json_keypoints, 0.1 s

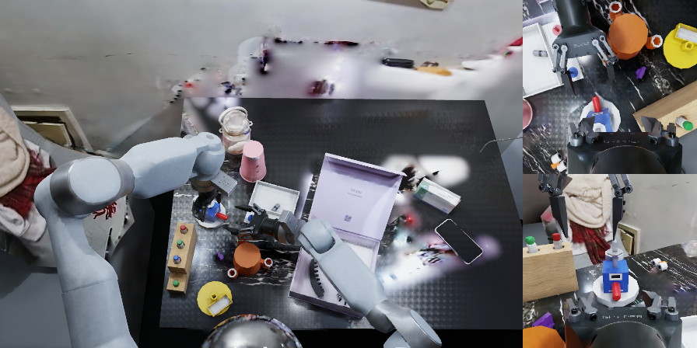R 535 89 56, 36 85 -39, 92 -40 -2, 74. L 515 141 137, -4 0 -100, -83 55 3, 73. Camera -31 -5 1344, 49 0 -87, 3 -100 1
{"right": {"points": [492.1, -12.9, 103.0, 492.1, 107.4, 56.7, 578.6, 69.9, 55.2]}, "left": {"points": [519.5, 140.4, 257.1, 476.2, 166.7, 138.7, 554.1, 115.2, 135.6]}}

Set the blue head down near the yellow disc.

{"right": {"points": [492.8, -11.9, 108.0, 492.4, 109.3, 63.2, 580.0, 71.4, 61.7]}, "left": {"points": [536.0, 142.6, 249.6, 493.7, 168.8, 130.4, 576.7, 122.3, 128.8]}}
